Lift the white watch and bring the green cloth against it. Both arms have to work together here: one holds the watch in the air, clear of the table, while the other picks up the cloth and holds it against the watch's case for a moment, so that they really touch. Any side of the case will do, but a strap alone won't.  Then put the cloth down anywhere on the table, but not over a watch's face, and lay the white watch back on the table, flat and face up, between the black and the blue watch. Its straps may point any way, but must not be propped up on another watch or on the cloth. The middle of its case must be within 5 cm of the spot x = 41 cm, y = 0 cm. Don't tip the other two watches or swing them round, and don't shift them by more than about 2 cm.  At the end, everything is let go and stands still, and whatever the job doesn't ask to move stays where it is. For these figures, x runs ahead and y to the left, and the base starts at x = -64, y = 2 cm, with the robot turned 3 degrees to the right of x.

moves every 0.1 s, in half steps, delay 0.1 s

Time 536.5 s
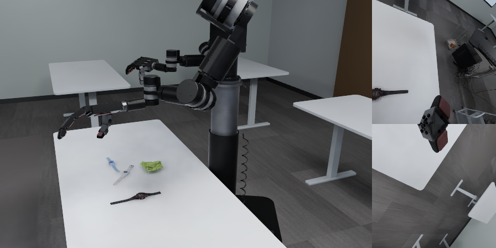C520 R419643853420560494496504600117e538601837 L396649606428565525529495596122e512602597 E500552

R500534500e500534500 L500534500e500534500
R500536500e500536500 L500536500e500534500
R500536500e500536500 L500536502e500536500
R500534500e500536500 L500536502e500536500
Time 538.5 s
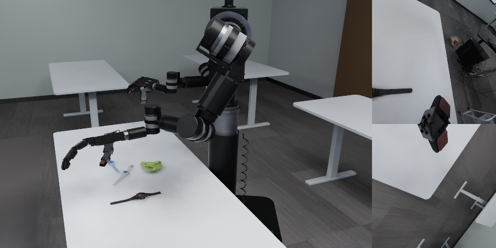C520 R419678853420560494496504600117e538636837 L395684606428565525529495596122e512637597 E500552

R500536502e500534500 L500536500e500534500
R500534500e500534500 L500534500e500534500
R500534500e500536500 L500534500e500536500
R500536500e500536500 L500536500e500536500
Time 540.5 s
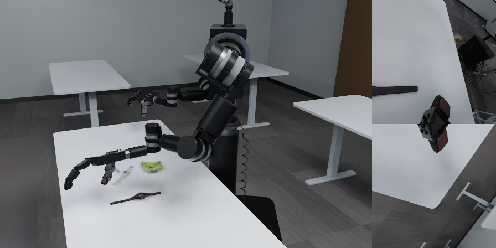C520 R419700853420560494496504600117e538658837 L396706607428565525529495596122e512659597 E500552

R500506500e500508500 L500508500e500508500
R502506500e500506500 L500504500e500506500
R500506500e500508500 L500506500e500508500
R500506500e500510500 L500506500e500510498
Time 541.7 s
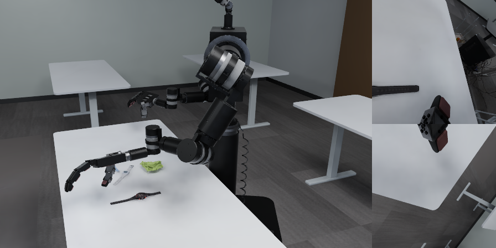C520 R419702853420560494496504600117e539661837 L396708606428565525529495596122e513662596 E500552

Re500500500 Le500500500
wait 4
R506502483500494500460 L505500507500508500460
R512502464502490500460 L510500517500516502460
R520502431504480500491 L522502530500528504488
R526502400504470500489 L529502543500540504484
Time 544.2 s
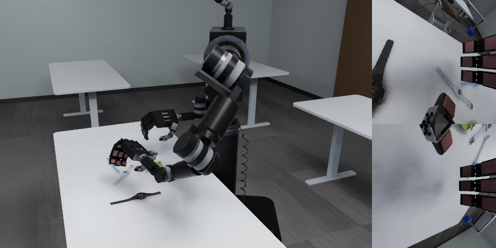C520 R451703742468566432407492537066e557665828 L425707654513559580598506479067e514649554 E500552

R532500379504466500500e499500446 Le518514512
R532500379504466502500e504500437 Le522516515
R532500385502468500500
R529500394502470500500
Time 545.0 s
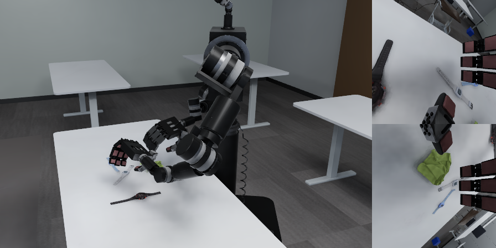C520 R462704700497569428401491495066e547664814 L425707654514558580598506479067e516651555 E500552

Re491500505
Re485500510
hold
hold
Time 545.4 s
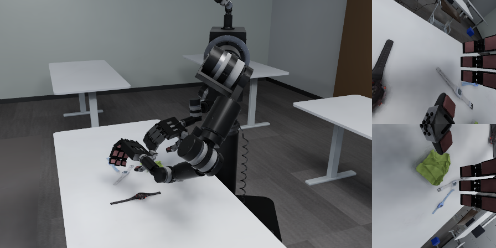C520 R462704700497569428401491495066e547664813 L425707654513559580598506479067e517652556 E500552

hold
hold
hold
hold
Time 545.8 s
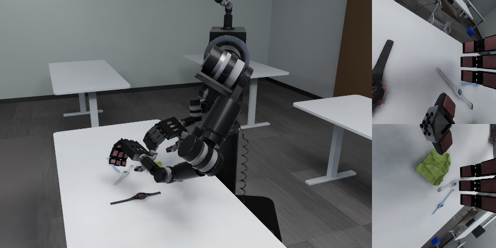C520 R462704700497569428401491495066e548664813 L425707654513559580598506479067e518652557 E500552

hold
R491514505500500500513e516500486
R481530512500500500513e510504487
R463562527
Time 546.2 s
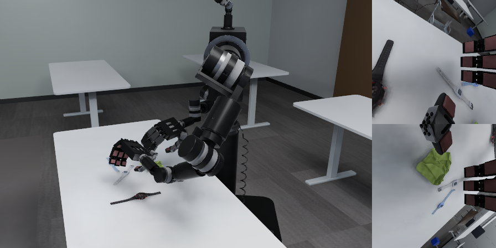C520 R460707701498569428400493495080e548664812 L425707654513558580598506479067e518652557 E500552

R446588535
R447586529501496508500e486492455
R464592517499492506500e509488422
R488574497499488506500e509488424
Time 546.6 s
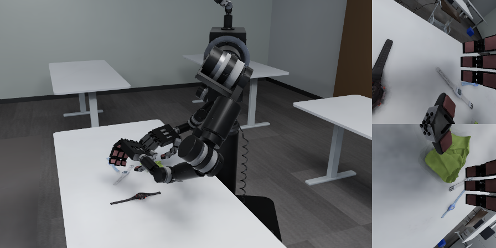C520 R450721709494569428400493502079e544663808 L425707654513559580598506479067e518653557 E500552

R512560482500484504500e508488435
R518548486504490502500e504490451
R504528498
R502514498
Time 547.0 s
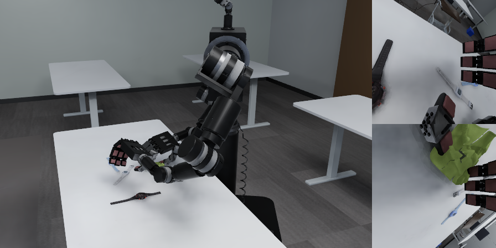C520 R451729707497569428401491495079e545661799 L425707654514559580598506479067e518653556 E500552

R502504500
hold
hold
hold
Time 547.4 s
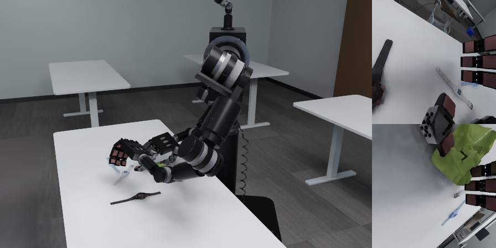C520 R452730707497569428401490495079e544661798 L425707654514559580598506479067e518653557 E500552

hold
R500504500500500498460
R500506500500500498460
R498510502500500500467e499498490
R498502498500500500462
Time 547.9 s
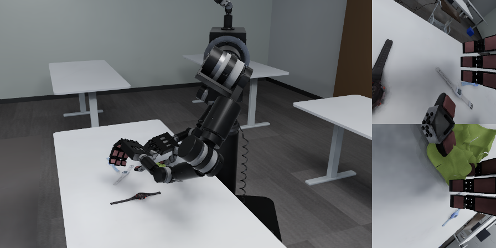C520 R451730706497569428401491495000e544661798 L425707654514559580598506479067e518653556 E500552

R500504502
R502504502
hold
hold
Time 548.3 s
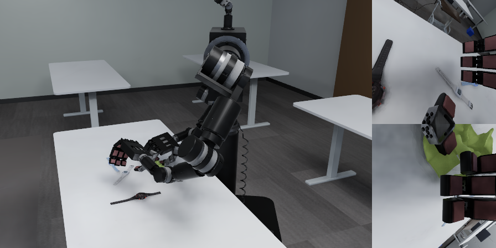C520 R451730707497569428400491495000e545660797 L425707654514559580598506479067e518653556 E500552

hold
hold
hold
hold
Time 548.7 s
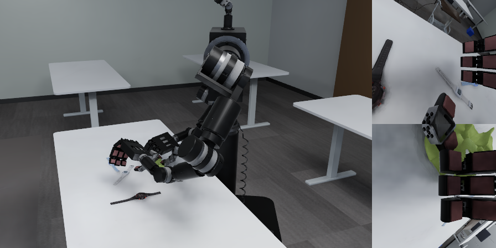C520 R452730707497569428400492495000e545661797 L425707654514559580598506479067e518653556 E500552

hold
hold
hold
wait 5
R500488500500500500540
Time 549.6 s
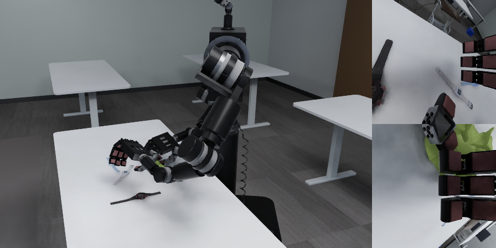C520 R452730707497569428400492495000e545661798 L425707654514559580598506479067e518653556 E500552

R500474500500500500540
R508450501500500500540
R516430500500500500525
R532432500498500500507
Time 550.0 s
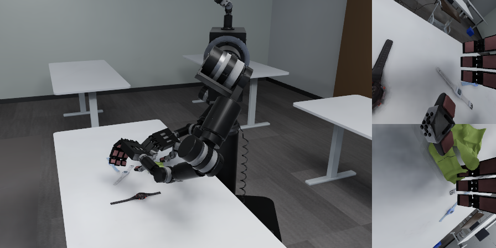C520 R453721706498570428400492495063e549663803 L425707654514559580598506479067e518653556 E500552

R546438498e550512530
R540456497e537508522
R526470495
R512490501
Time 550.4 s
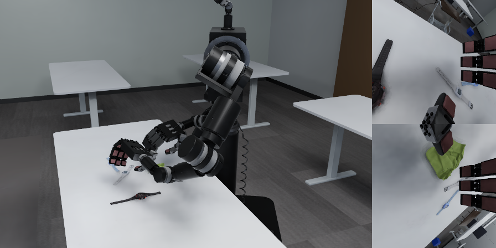C520 R461710706498569428401491495066e558665808 L425707654514559580598506479067e518653556 E500552

hold
hold
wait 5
R489514495500500500513
R479528492500500500513
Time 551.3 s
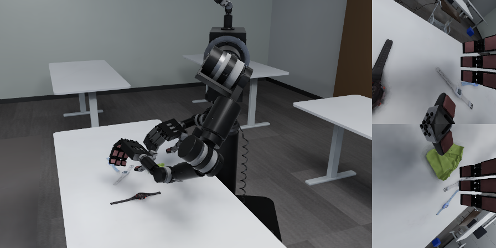C520 R461709706498569428400491495071e558664807 L425707654514559580598506479067e518653557 E500552

R464552488
R452572484
R464566488
R481558492
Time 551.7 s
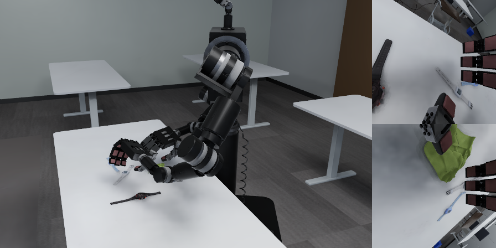C520 R453723704498569427400492495079e547662801 L425707654514559580598506479067e517653557 E500552

R493542495
R498522498
R500518500
R500518498
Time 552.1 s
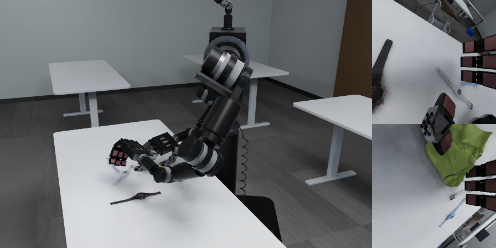C520 R452729703498569427401491495079e544659794 L425707654514559580598506479067e517653557 E500552

R500512500
R500506500
R500504500
hold
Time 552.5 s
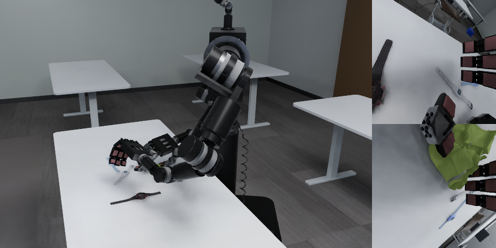C520 R452730702498569427401491495079e544658790 L425707654514559580598506479067e517653557 E500552

hold
hold
hold
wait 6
R500504502500498502460
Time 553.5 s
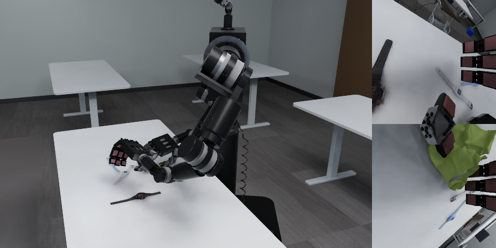C520 R452730702498569427401491495079e544658790 L425707654514559580598506479067e517653557 E500552

R500506502500498502460
R500500500500500500466 B500500500
R500500500500500500462
R501498508
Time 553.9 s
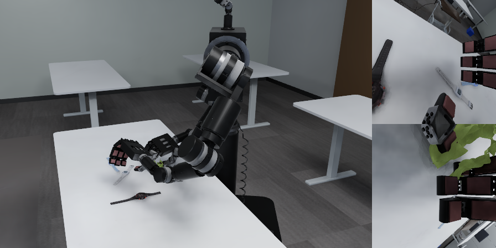C520 R452730702498568427401491495000e544658790 L425707654514559580598506479067e518653556 E500552

R500494502
Re500502502
hold
hold
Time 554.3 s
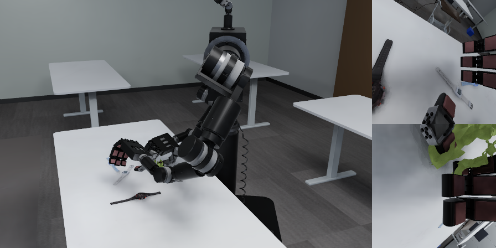C520 R452729703498568427401491494000e545658791 L425707654514559580598506479067e518653556 E500552

hold
hold
hold
hold
